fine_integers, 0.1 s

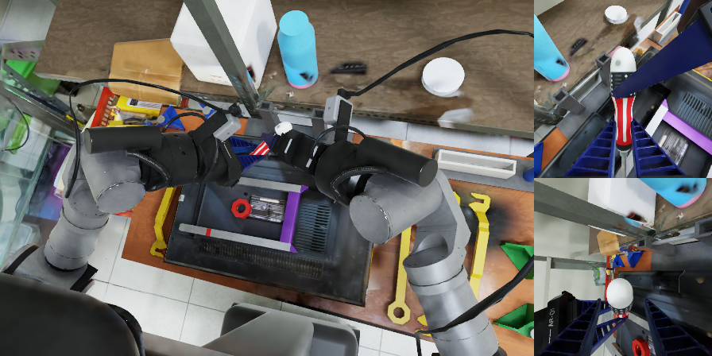R 396 -24 227, 47 73 -50, 5 -58 -81, 56. L 375 11 207, 41 -60 -69, -79 -61 6, 19. Camera 179 -173 854, 22 23 -95, 18 -96 -20
39579,-2423,22684,-21286,2124,-5580,5573,37481,1136,20702,23160,-11103,9578,1921

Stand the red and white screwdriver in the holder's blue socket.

39814,-2128,22572,-21261,2130,-5628,5550,37483,1133,20705,23156,-11112,9586,0
